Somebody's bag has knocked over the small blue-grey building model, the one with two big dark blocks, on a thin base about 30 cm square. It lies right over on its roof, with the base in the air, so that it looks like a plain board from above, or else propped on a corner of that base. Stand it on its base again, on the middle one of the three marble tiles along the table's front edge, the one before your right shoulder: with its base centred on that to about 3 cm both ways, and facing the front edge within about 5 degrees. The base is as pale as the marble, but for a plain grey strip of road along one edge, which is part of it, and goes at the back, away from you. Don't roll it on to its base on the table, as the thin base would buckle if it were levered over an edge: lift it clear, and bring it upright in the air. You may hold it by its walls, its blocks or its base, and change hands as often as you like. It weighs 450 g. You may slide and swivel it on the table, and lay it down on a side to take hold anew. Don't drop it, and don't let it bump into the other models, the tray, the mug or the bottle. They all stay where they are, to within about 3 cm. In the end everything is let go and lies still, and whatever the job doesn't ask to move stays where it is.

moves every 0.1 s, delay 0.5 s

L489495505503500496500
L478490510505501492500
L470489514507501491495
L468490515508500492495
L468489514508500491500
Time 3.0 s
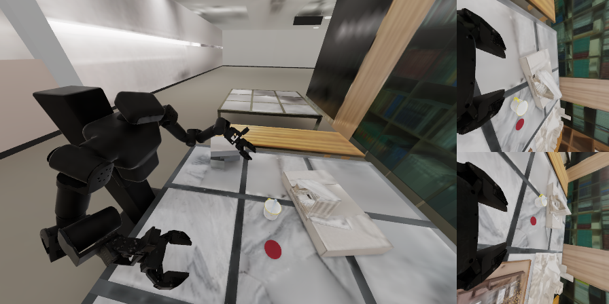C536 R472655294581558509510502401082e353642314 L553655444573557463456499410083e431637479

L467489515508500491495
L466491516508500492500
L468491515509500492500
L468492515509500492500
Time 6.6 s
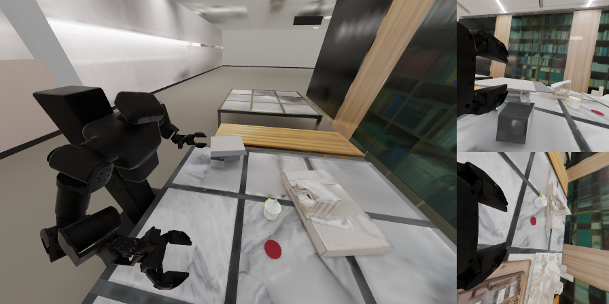C536 R472655294581558509510502401082e353642314 L460651496600500495499599489059e339590484

L501508502502500500500e506503507
L501507503e506501509
L500508502502500500500
L500508502
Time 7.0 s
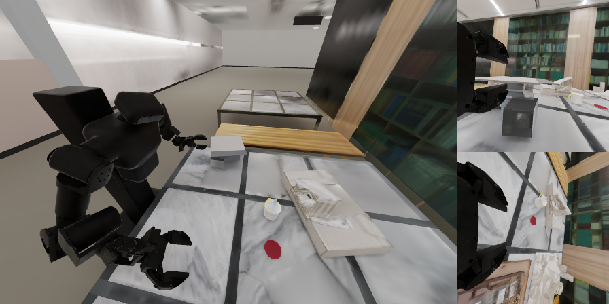C536 R472655294581558509510502401082e353642314 L460657497600500494500600494056e341593488

L500504501
hold
hold
hold
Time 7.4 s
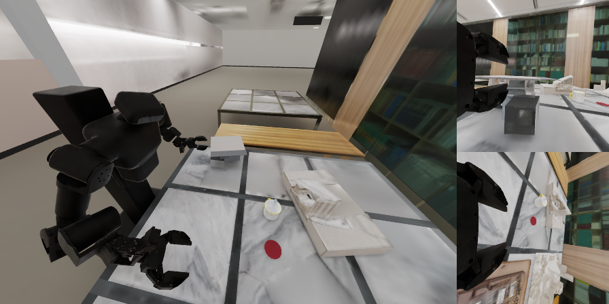C536 R472655294581558509510502401082e353642314 L460660498600499494500600497055e343594489

L513504502501501500500
L523506503501502500500
L521502503
L517501501499501500487
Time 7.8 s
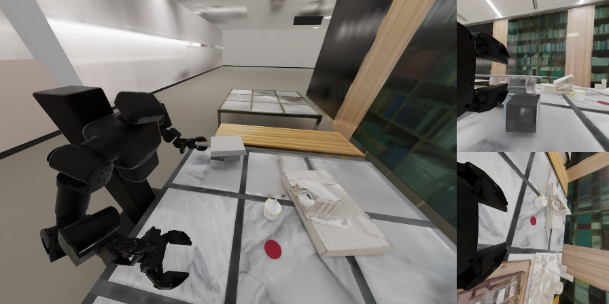C536 R472655294581558509510502401082e353642314 L460661499600499495501600498055e344596489

L516500500500500500487
L515499499500500500490
L512499499
L510498499
L509499499
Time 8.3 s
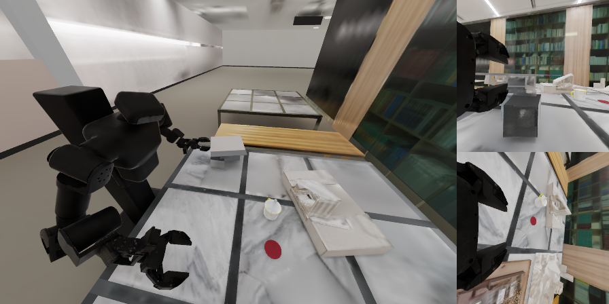C536 R472655294581558509510502401082e353642314 L467663499600500493500600498054e347599492

L509499499500500499487
L508499499500500500487
L507500500500500500490
L506499500
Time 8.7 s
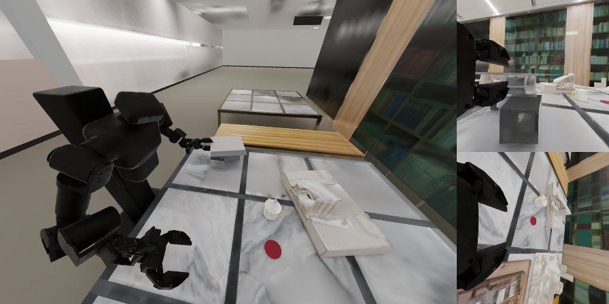C536 R472655294581558509510502401082e353642314 L472663499600500493500600498043e349602493

L503500500500500500468
L500500500500499500469
L500500500500499500478
L500500500499500500493
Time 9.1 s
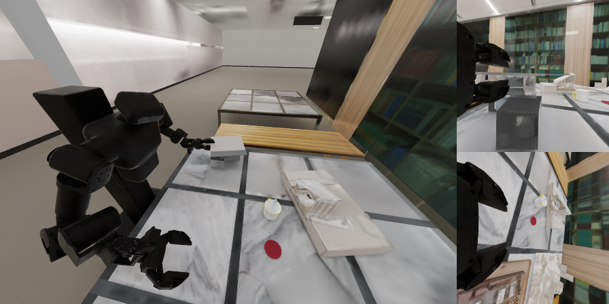C536 R472655294581558509510502401082e353642314 L475663499600500493500600498034e351603494

L500500500500500500493
L500499500500500500493
hold
hold
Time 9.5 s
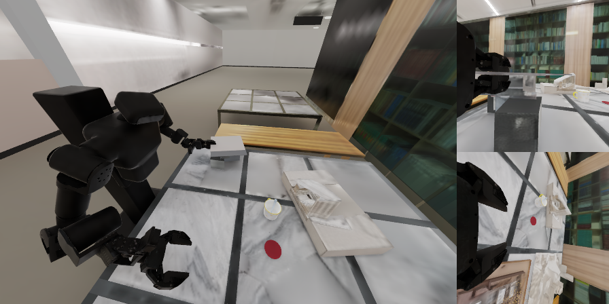C536 R472655294581558509510502401082e353642314 L476663499600500493500600499007e351604494

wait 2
L500494500
L500488500
R499499500498499501500 L503476501498500503493
R499499501496498502500 L507466503496500506493
R499498501494496503500 L509460502496500507493
R498499502493494504500e500489472 L509460501496500508493
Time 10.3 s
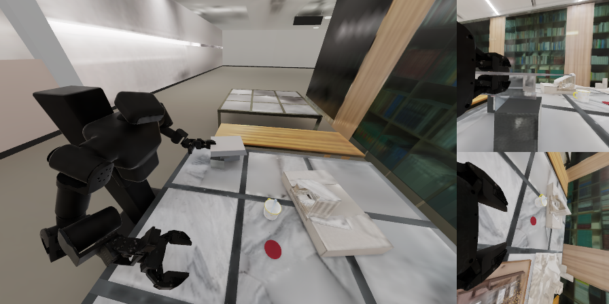C536 R472655294581558509510502401082e353642314 L476663499600500493500600498007e351603494

R498498502493494505500e501487470 L509459501495500508493
R498499500496496504500 L506471501497501505493
R499497502495494503500 L506471499497501506493
R498498503494491505500 L507467498495500510493
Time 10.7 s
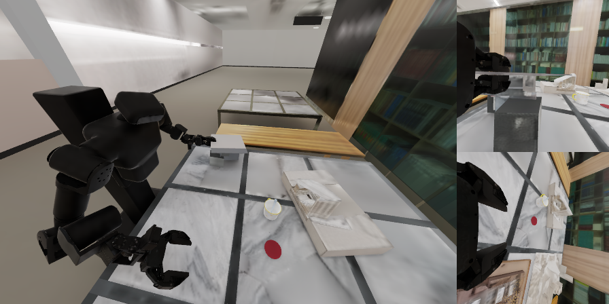C536 R472655294579560509512498401082e353641311 L478655499599508493492599494007e348595495

R497499503494491505500 L509461497495500508493
R497498504493489506500 L510463495494500510493
R496499505492486508500 L510463494493499513493
R498499502494491505500 L508471494496500508493
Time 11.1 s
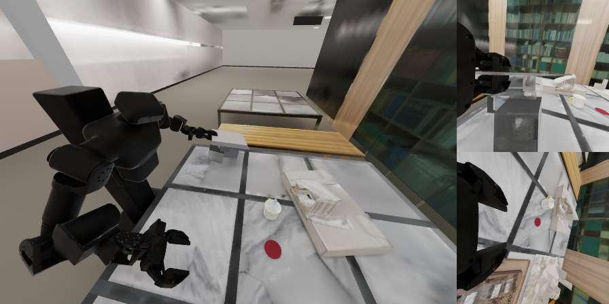C536 R471654295575565509520491402082e354636301 L480642500598520492479597487007e346584495

R497498503495490505500 L508474492496500509493
R496498506493486507500 L508474491493499514493e508492507
R496497504492484507500 L511469484492500514493e513493513
R495497506493484508500e512460468 L511471483492500514493
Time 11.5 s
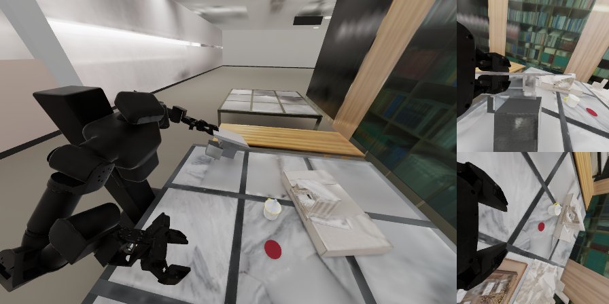C536 R470654296569571513532485407082e355631291 L483632499594534491465591478007e345575495

R495496505493485508500e514460471 L510477481492500514493
R497494503492486506500 L509482480492499514493
R495496506493486506500 L508487479492499515493
R494497508494486507500 L508490478492499515493
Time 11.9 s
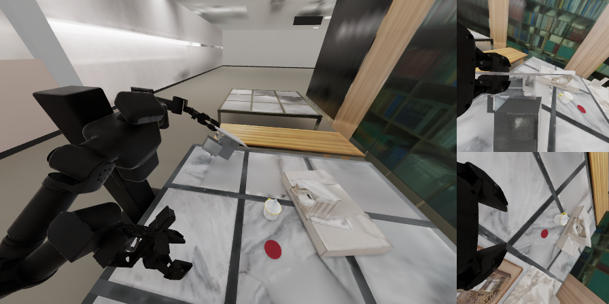C536 R469652298559579518553480417082e359619278 L485621495584553487446577467007e348568498

R494496508495487506500 L507494478491499514493
R494495508495488505500 L506498477491498514493
R494495508495489505500 L504503476490498515493
R494494510496489506500 L504505474490498515493
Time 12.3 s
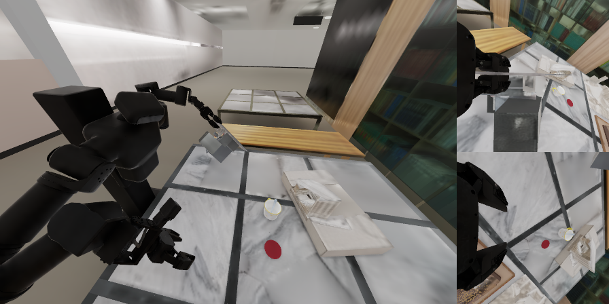C536 R468650301548585521569479431082e364606268 L487615488571567481432560457007e357565505

R495494510497490505500 L502508474490497515493
R495493509496491504500 L501510472489497515493
R493494510497491505500e515468495 L500514471489497515493e544514508
R495493510497491504500 L499516470489497515493e542516506
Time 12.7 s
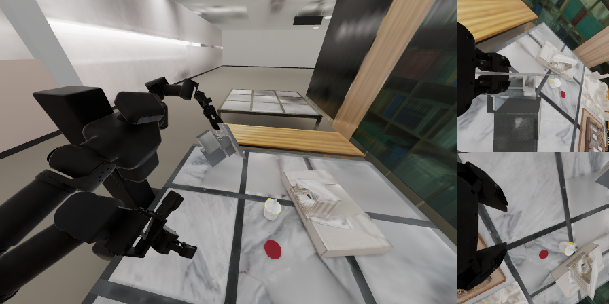C536 R465648305535591522584481449082e370593262 L489615477552580471421533448007e376562515

R496493509497493503500 L498517469488497514493
R496493510497494502500 L496519470488497514493
R498495506497496501500 L496514481492498510493
R498494506498496501500 L495514481492497509493
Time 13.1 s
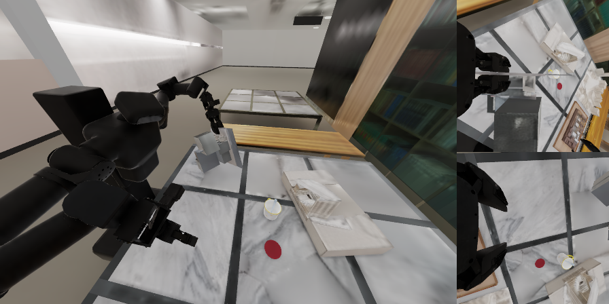C536 R462646310524594523592486463082e377583260 L488620466534585461419506441007e393563520

R496494509498495502500 L495518476491496511493
R497495507498496502500 L494516477492498510493
R497495507498497501500 L494516478492497509493
R496494509499497502500 L494518475490496510493
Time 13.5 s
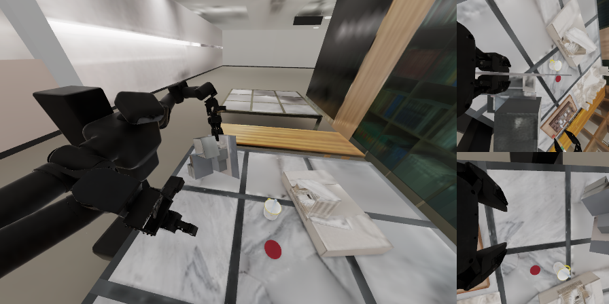C536 R460644314517596522595489472082e382570259 L487627454520584449423481439007e407568521

R496495508499496502500 L491517476490497510493
R497495508499497501500 L491518477491497510493
R495494510499497501500 L492520475490496510493
R497494508498497501500e508481506 L490519475490496510493
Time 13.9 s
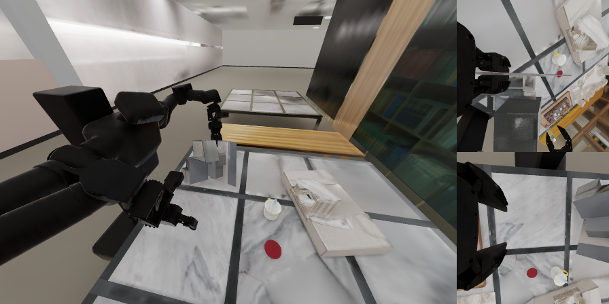C536 R458642318514597521597491478082e386563260 L484634446512580442430465438007e413570521

R496495509498497501500e508481506 L490519476491496510493
R497494509498497501500 L490520473490496510493
R496494509 L489519473490496509493
R496494509499498500500 L487519474490496509493
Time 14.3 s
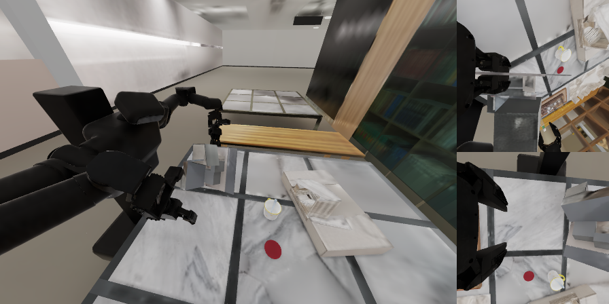C536 R456640321510597520598493482082e389557261 L482642437505574432438449440007e417573520

R495495510499497501500 L487519472490495509493
R495495510499497501500 L487519472490495509493
R495494510 L487519472490496509493
R495494511499498501500 L486519471489496509493
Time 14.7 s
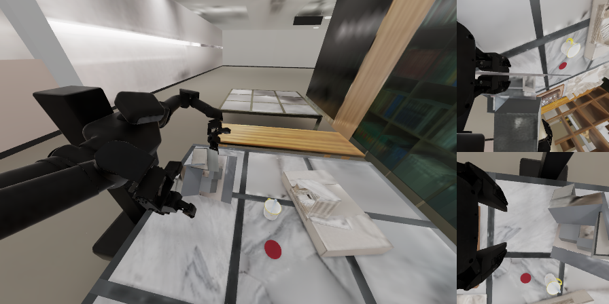C536 R454637325508598519599495486082e392550264 L478650427500565424449434444007e420576519

R496494510 L486519470489495509493
R497494510499498500500 L485519471489495509493
R497494510 L485518470489495508493
R495495511499498500500 L485518470489495508493
